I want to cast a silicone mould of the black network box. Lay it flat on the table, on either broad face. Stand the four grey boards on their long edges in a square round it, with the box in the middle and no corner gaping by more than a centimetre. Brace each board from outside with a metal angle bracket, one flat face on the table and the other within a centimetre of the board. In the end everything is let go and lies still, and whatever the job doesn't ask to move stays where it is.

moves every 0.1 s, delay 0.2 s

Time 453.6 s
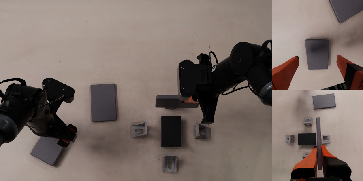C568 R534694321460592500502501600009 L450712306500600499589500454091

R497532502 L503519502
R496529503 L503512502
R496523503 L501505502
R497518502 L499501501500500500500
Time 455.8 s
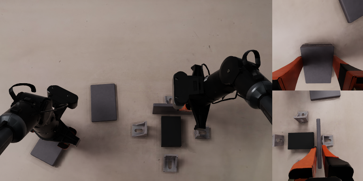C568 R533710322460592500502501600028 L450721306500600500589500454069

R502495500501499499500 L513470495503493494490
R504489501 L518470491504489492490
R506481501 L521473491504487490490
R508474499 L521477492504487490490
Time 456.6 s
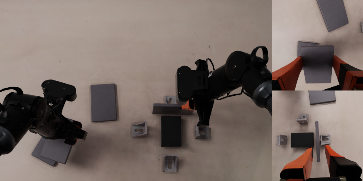C568 R534701322458591502507501600030 L459706305514599508595489471069

R485479472486517509500 L521482497504488489490
R484480473486517509500 L521482497504488488490
R484481473485517509500 L521482497503488488490
R484481474485517509500 L521482497503489488490
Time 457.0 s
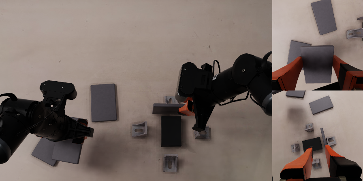C568 R530693316451587501526514596030 L465701304522597513596480483069

R484482473484516509500 L521482497502489488490
R484482473484516509500 L521482497502489488490
R483483473484516509500 L521482498502488487490
R483483474483516509500 L521482498501488487490
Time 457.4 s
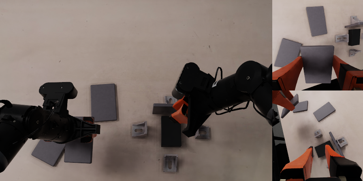C568 R526688310443582499541529587030 L471696303530594517595471492069

R483483474483515509505 L521482497501489487490
R483483474482514509505 L521482497500489487490
R483483473482513509500 L521482497500489487490
R483484473482513509500 L521482497500489487490
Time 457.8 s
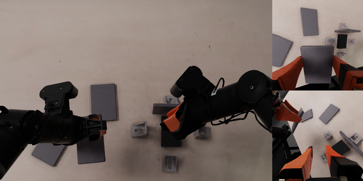C568 R520682304435576498553547571033 L477692302539590520591459503069

R483485474482512509500 L520483498499490488490
R484487476483510508500 L517485498499491489490
R487489480486508506500 L514487499500492490490
R489491483489507505500 L513487499500493491490
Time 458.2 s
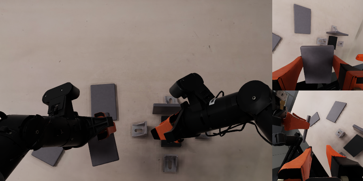C568 R515678297428569495557564551034 L483688301547585523585449514069

R491493486491506504500 L512488499500494491490
R492495489492505503500 L511490499500494492490
R492496492494505503500 L510490500500495493490
R495497495496503502500 L508492500501496495490
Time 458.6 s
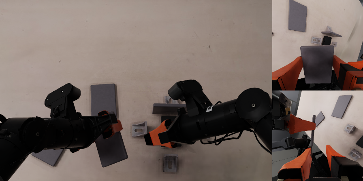C568 R512675293424564494558573538034 L487685300552582524579443521069

R494498495496503502500 L506495501500496495490
R493498494495502502500 L506497502500495495490
R493499494495502502500 L506499502499495495490
R495500495497501501500 L504499501500496497490
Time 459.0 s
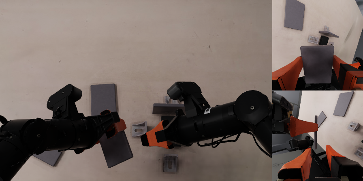C568 R510674292422562494557576531034 L489684300555580525576440525069

R498501496 L502499501500497498490
R499502497
R500502497
R500502497
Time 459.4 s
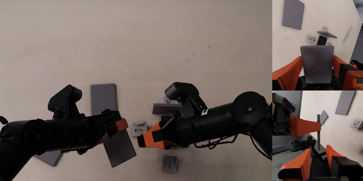C568 R508673291421561493557578528034 L490684300556579526574438527069

R500501497
hold
hold
hold
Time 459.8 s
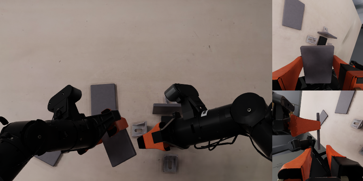C568 R508674291421561492557578527034 L490684300556578527573438528069

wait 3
R493507500499499500500
R487515499
R481520498
R478523498
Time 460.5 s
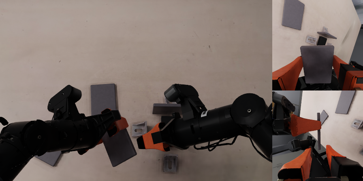C568 R507674290421560492556578528034 L490684300556578527573438528070

R480520499499500499492
R482518500499500499492
R488513500
R492510501
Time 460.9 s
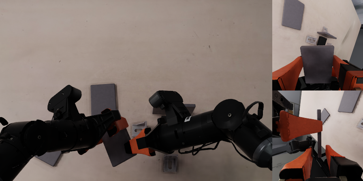C568 R500679289421560492556578528029 L490684300556578527573438528070

R496504501499501500500
R499501501
hold
hold
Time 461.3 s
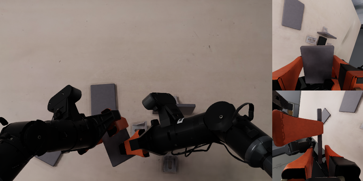C568 R498681289421560492556578528027 L490684300556578527573438528070

hold
hold
R500501500499500500473
R500501500500500500473
R500501500500500500486
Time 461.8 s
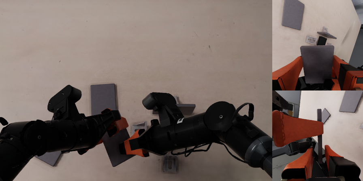C568 R498681289421560492557578527020 L490684300556578527573438528070

R500501500500500500492
R500500500500500500492
R500500500500500500492
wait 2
L501500500500501500524
L501500500500501500524
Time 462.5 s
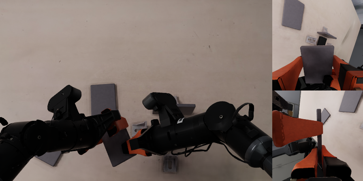C568 R498681289421560492557578527008 L490684300556578527573438528070

L501500500500501500520
hold
hold
hold
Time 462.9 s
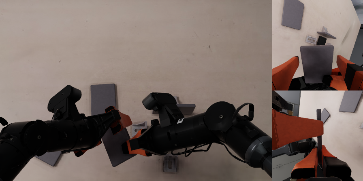C568 R498681289421560492557578527008 L490684300557578527573437528091

hold
L497496500
L494492499501501501500
L489486497
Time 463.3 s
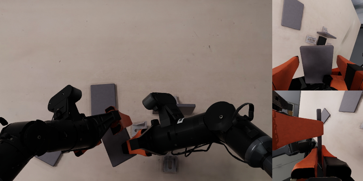C568 R498681289421560492557578527008 L491684300557578527573437528091

L485481495
R503499499 L477487496502503506500
R507497498499498500492 L472495498504507510500
R511494501500499499492 L470507501504510514500
